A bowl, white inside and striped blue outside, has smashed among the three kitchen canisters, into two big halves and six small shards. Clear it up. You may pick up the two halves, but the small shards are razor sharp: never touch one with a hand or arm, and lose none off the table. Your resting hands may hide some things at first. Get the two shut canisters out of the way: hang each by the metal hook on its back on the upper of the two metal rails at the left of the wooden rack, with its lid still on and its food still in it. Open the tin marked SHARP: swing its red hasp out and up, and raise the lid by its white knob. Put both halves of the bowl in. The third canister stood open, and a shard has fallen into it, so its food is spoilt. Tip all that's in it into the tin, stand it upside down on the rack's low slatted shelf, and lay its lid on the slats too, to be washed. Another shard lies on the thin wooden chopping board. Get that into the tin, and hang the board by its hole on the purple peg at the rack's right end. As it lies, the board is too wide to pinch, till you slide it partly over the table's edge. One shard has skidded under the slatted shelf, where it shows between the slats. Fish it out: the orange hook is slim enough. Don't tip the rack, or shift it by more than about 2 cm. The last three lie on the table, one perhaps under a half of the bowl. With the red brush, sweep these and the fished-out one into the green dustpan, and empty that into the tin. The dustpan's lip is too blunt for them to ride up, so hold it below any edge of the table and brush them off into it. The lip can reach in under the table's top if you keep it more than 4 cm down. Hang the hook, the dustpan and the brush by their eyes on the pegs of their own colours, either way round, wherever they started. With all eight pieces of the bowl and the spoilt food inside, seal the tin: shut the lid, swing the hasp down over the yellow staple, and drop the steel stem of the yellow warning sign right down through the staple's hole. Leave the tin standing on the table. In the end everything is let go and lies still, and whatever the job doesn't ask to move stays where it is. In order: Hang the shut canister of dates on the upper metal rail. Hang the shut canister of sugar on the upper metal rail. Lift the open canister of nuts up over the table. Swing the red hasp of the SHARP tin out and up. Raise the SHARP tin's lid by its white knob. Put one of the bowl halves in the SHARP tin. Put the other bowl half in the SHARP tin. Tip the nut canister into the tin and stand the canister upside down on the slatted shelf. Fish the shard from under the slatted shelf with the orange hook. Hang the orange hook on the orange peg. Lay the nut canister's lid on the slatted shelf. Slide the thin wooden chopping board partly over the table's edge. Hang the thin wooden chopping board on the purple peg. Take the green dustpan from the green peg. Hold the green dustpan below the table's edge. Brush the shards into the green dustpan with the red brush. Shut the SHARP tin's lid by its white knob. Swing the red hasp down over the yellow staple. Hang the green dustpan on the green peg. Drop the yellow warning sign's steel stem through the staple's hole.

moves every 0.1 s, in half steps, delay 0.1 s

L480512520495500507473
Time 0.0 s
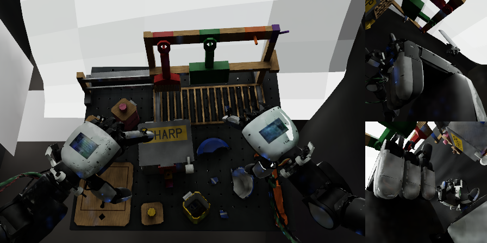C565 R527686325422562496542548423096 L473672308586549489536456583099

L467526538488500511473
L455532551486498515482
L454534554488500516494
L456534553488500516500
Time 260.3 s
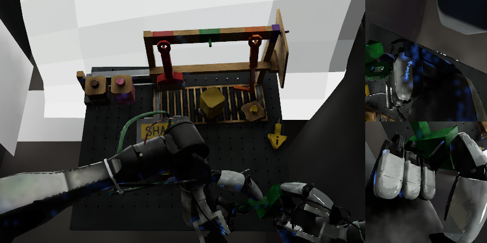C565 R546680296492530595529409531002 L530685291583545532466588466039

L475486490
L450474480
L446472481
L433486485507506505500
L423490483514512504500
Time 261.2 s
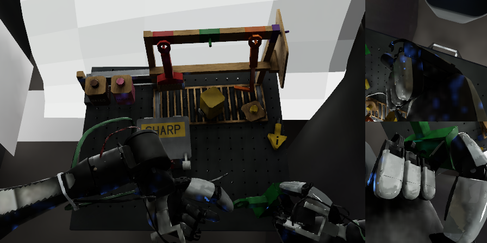C565 R545680300494533594538413533002 L513679286588540526463592485039

R471504561485518535500 L441528494527522503500
R468500561488516535500 L441528494527522503500
R465498563489516536500 L441526494527522503500
R465498563489516536500 L441526494527522503500
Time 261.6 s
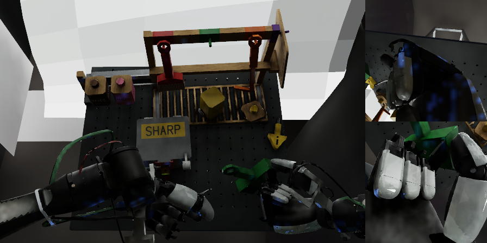C565 R541679312498539592561428532002 L503684285592536517463592510039

R464496565489516536500 L441526494527522503500
R464492565491516538500 L440528492527522503500
R462490566492514539500 L440526492527522503500
R464490567491514538500 L440526492527520503500
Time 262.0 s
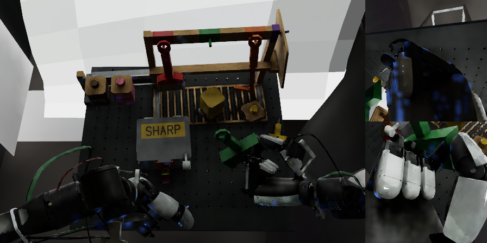C565 R535677325499545590581448527002 L493688283594533506466588535039

R465490569492516536500 L440526492527520503500
R465488569494516538500 L441526491527522503500
R465488569494514538500 L441524491527522503500
R474494542497508524500 L459516493515512502500
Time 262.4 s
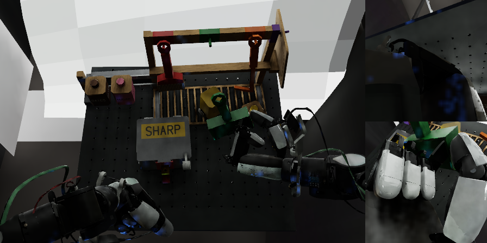C565 R530675338498549587594471518002 L484692282594533497474578557039

R475494541499508523500 L477508499
R473492548497510527500 L490504498
R479492546497510524500 L495504497
R478500536499506517500 L493504498
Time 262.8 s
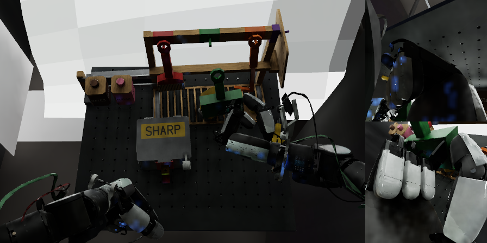C565 R527674347497550587598486511002 L482693282594533497475577559039

R478504530501504516500 L493504498
R480506529501504513500 L494504500
R483504523501504510500 L494506500
R486504518500502508500 L494506500
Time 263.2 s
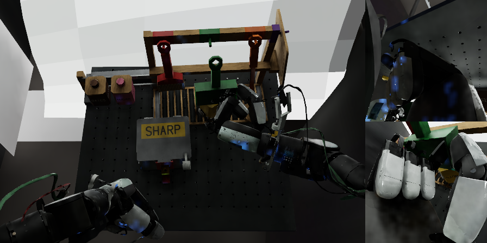C565 R524675352497550587599493508002 L482693282594533496475577559039

R489502515500502508500 L493504498
R489500515501502507500 L493504498
R491500514501502507500 L493504498
R491498514501502507500 L494504500
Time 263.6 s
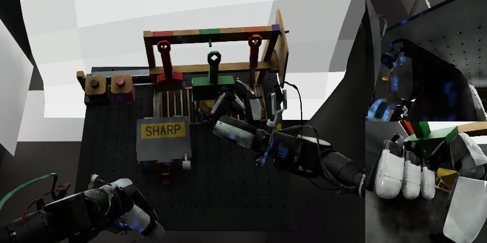C565 R523676355496550586600497506002 L482693282594533496475577559039

R491498511 L494504500
R493496507 L494504500
R496496501 L493506498
R499494501 L493506498
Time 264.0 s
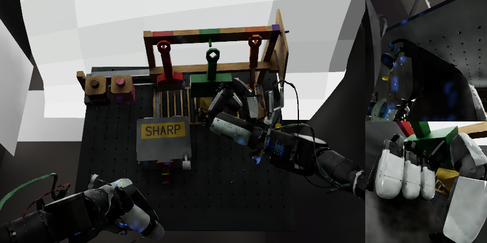C565 R522676357496550586600498505002 L482693282594533496475577559039

R499494501 L494504500
R499496501 L494504500
R499496501 L496502498
R497496500 L496502498
R497494500 L497504500
R497494500 L497504500
R497496500 L496502498
R497496500 L494502500
R497496500 L494502500
R497496500 L497504500
R498494504501500499500 L497504500
R498494510503502497500 L494502500
R499494514503504495500 L494502500
R501496516503506492500 L497502500
